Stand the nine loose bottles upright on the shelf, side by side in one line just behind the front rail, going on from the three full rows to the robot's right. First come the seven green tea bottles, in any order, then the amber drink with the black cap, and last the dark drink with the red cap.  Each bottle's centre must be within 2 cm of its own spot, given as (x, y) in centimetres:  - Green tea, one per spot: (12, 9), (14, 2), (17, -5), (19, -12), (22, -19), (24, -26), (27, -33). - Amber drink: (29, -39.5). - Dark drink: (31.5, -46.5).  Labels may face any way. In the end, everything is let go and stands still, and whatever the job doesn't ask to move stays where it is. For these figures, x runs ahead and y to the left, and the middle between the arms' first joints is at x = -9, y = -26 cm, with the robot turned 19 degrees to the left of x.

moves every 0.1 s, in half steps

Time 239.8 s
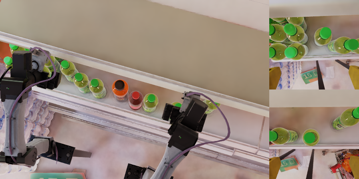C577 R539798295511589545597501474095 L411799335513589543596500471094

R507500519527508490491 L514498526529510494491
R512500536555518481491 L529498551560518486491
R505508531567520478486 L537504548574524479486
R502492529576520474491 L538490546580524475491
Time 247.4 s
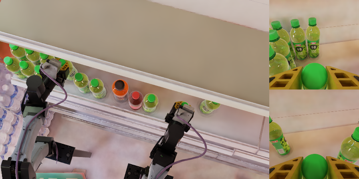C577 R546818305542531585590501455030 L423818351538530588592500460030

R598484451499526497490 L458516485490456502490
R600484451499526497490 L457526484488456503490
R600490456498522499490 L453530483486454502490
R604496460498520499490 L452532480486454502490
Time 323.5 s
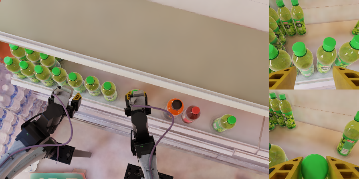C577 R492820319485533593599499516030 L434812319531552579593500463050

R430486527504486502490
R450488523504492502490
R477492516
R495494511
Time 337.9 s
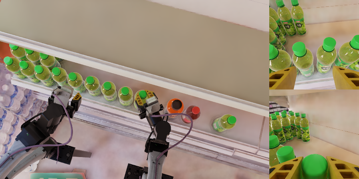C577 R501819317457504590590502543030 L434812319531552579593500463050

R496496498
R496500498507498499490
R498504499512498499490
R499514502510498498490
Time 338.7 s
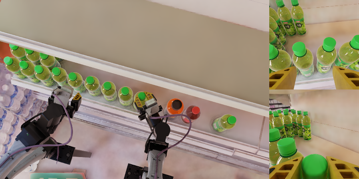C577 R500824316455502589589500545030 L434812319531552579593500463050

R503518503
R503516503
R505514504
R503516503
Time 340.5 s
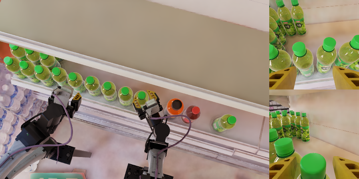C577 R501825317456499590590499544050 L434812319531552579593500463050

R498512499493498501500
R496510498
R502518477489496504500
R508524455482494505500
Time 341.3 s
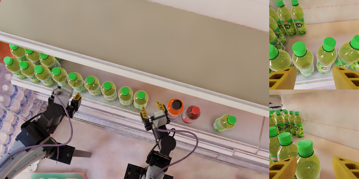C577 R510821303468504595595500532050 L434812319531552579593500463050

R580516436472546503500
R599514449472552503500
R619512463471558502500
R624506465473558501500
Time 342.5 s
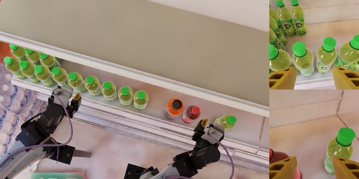C577 R573820286546540579586502449050 L434812319531552579593500463050

R606488485489524504500
R589482488493518501500
R552486493496510498500
R528490497
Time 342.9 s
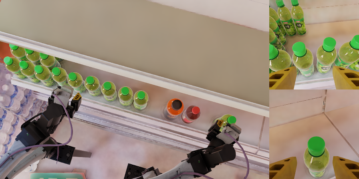C577 R585820285553544572580501441050 L434812319531552579593500463050

R509492500
R508492502
R508490502
R506490501
R506492501
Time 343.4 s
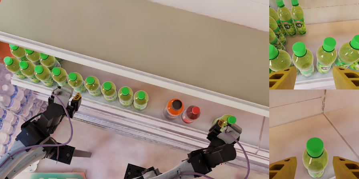C577 R586819285553544572580501440050 L434812319531552579593500463050

R504494500
R504498502
hold
hold
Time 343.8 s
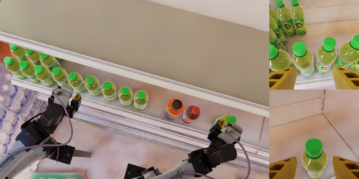C577 R586819285553544572580501440050 L434812319531552579593500463050

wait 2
R512500512502500496500
R524502524503502495500
R532512537503502495500
R533516544
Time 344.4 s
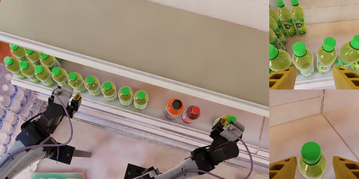C577 R589822288553545572580500440050 L434812319531552579593500463050

R524518540503500497500
R518516533503500499500
R510504520
R507494514
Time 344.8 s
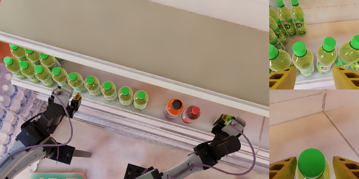C577 R592826291553546572580501441050 L434812319531552579593500463050

R503488508
R503490508
R500494509
R499494506
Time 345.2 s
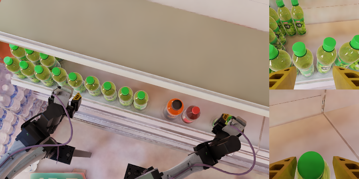C577 R592825292553545572580500440050 L434812319531552579593500463050

R499496506
R500498504
R499500502502500501460
R499500502500500500460
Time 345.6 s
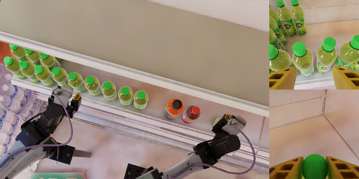C577 R592824293553544572580501440030 L434812319531552579593500463050

R500502500500500500470
R500502500500500500471
R500502500500500500471
R500474500
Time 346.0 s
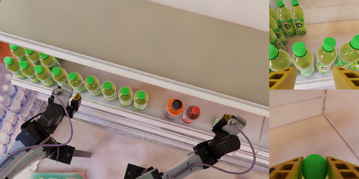C577 R592824293554544572580501440030 L434812319531552579593500463050

R500446500
R500448500
R500450500
R503450503507498490490
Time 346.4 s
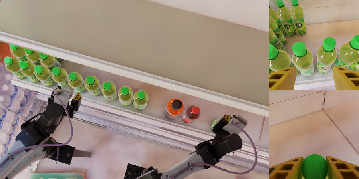C577 R592824292552550570579503439030 L434812319531552579593500463050

R504448506508498488490
R504448506508498488490
R504448506509498486490
R506450507509498486490
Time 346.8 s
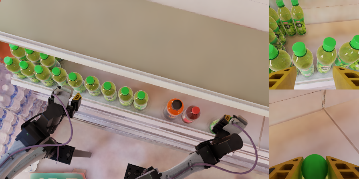C577 R591824292551551570579504439030 L434812319531552579593500463050

R506450507509498485490
R506452507509498485490
R504458506509498486490
R504468506507498490490
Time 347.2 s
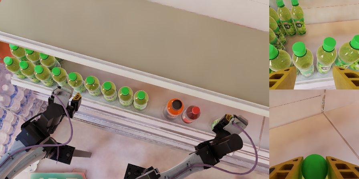C577 R592820292553548570579502439030 L434812319531552579593500463050

R504478506506498492490
R502486505503498495490
R501494503
hold
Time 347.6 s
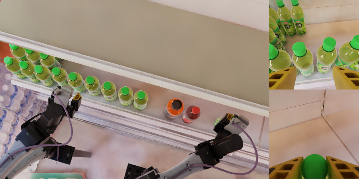C577 R592818292554545571580501439030 L434812319531552579593500463050

hold
hold
hold
R480504486499506502490
R462506473497510505490
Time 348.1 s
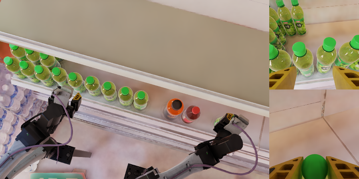C577 R591816292554543572580500440030 L434812319531552579593500463050

R424508454494518508490
R397526437491522515490
R381548429486524520490
R380562427484526526490
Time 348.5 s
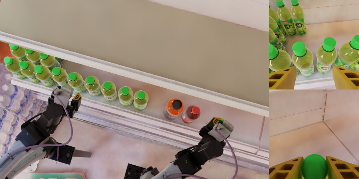C577 R574808286560538571577498436030 L434812319531552579593500463050

R382566436482520525490
R385564444483516523490
R388562466483504518490
R390562484482494516490
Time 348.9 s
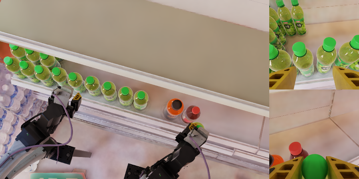C577 R551805282556536574580500440030 L434812319531552579593500463050

R395562502482482516490
R401562514481476513490
R407554525482474509490
R410546538485474504490
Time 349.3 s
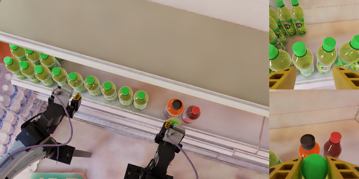C577 R529806286533537587593502464030 L434812319531552579593500463050

R424534555490482502490
R440524572493490501490
R477522584494510499490
R499514592496522498490
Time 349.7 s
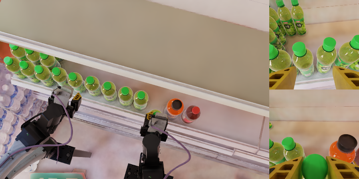C577 R514809296516542589598503481030 L434812319531552579593500463050

R527512590502534496490
R541510587506542496490
R544516571504540495490
R540520556501534494490
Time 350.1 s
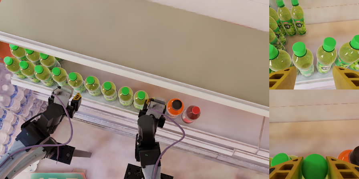C577 R515814309525545586596502471030 L434812319531552579593500463050

R534512531501526494490
R530504516501522494490
R526498505503518495490
R524500505501516494490
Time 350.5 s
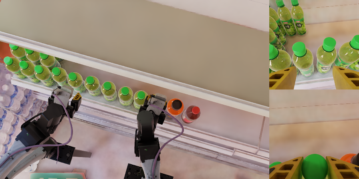C577 R516815312528545585595501468030 L434812319531552579593500463050

R522504504500516496490
R523506502498516495490
R521516503502514496490
R518526504504512495490
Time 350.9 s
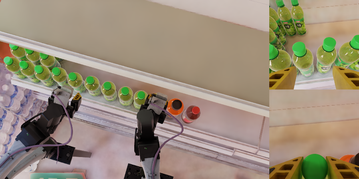C577 R517815313532543584593501464030 L434812319531552579593500463050

R513540501502508496490
R510562498497506497490
R508568493493504497490
R507566490490504498490
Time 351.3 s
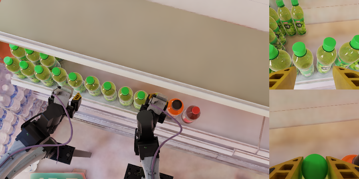C577 R518819314533541585593502463030 L434812319531552579593500463050

R507554490490504498490
R506546492491504496490
R506540492493502497490
R506538492493502497490
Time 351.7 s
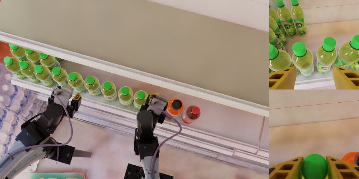C577 R518821314533541585593502463030 L434812319531552579593500463050

R507536490491502496490
R507534490490502498490
R507534490490502498490
R507534490490502498490
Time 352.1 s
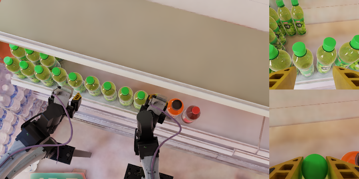C577 R518822314533542585593502463030 L434812319531552579593500463050

R504532491491502496490
R503524493493502497490
R504512495
R504508495
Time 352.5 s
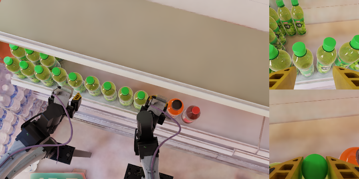C577 R518825313534543584592500462030 L434812319531552579593500463050

R503508497
R503508497
R502508496
R502508496
R502508496
R502508496
R502508496
R499508497
R499508497
R499508497
R502508496496500500516
R502508496496500500516
R501508498496500500514
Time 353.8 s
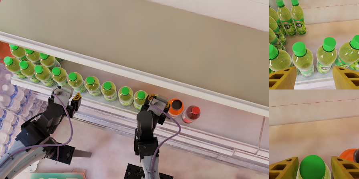C577 R519824313536541584592500461045 L434812319531552579593500463050

R495512496493496501500
R494516495493496501500
R495516496493496501500
R493514468487500500500
R492512441482506501500
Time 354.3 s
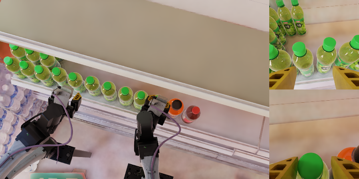C577 R519824311536543583592498461045 L434812319531552579593500463050

R483490417485506500500
R477468408492508498500
R475446425500504500500
R475436444505502503500
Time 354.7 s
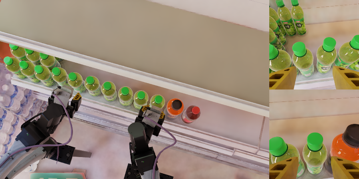C577 R512817300533543584593499464045 L434812319531552579593500463050

R491460467
R502484481
R510504487494506499500
R509504491496504498500
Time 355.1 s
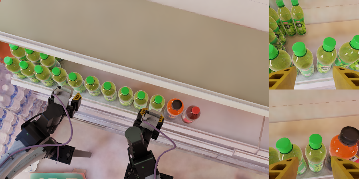C577 R511814298533543584593500463045 L434812319531552579593500463050

R505500494
R504496495
R504496495
R503496497
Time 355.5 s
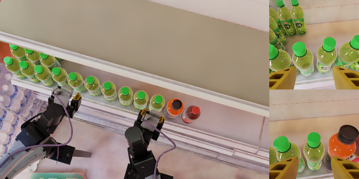C577 R512814297534543583593499462045 L434812319531552579593500463050

R503494499
R500494500
R499496502
hold
